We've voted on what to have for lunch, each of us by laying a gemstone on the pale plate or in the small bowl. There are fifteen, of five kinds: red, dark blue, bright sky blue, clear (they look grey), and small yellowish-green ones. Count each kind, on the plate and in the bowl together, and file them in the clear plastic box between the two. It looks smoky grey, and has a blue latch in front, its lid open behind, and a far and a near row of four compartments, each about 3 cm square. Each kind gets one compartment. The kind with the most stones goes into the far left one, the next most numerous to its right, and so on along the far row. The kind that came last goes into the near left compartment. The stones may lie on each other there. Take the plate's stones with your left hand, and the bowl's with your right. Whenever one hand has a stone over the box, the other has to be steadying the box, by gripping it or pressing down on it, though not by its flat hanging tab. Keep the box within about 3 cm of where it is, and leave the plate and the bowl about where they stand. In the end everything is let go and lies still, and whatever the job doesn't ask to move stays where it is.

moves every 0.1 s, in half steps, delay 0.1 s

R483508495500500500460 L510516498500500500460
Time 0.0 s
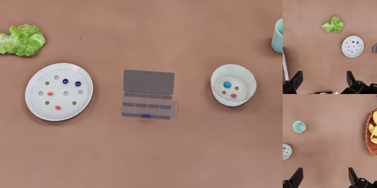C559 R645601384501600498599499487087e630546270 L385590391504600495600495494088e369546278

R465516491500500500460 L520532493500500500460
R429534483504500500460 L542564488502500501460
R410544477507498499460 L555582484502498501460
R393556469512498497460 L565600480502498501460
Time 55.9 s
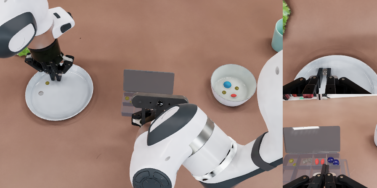C559 R507708363508562578600500490001e585580296 L434712391500600500599500490012e389569312

L541446481
L570444465
L603462448
L612480448
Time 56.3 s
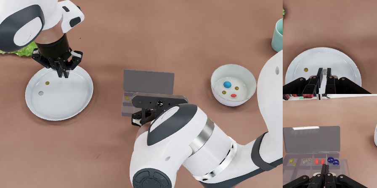C559 R507708363508562578600500490001e585580296 L447702385499600500599501490012e392566308

L616494452
L617500457
L619502462
L618502464
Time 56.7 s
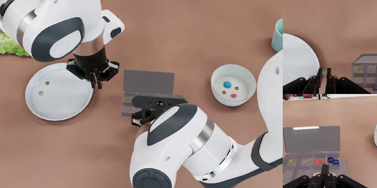C559 R507708363508562578600500490001e585580296 L475701374500600500599500490012e403570306

L608504472
L597506476
L575516489
L558524492
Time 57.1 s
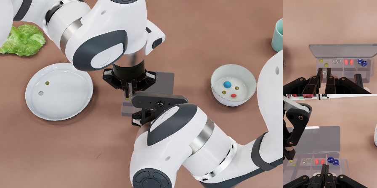C559 R507708363508562578600500490001e585580296 L492703369499600500599501490012e410576306

L529528497
L513522499
L504508502
hold
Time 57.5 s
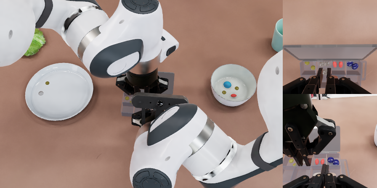C559 R507708363508562578600500490001e585580296 L496708369499600500599501490012e414581307

hold
hold
hold
L500500500500500500514
L500500500500500500509
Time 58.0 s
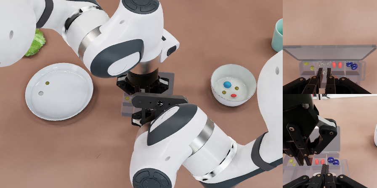C559 R507708363508562578600500490001e585580296 L496708369499600500599501490012e414580307

L490484502500500500508
L482470501
L440464507498492499500
L408472512498486499500
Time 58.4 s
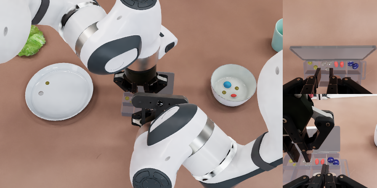C559 R507708363508562578600500490001e585580296 L492703370499600500600501492021e411577306

L378490521499470497500
L377498523501458498500
L377502523501448498500
L380500527500442500500
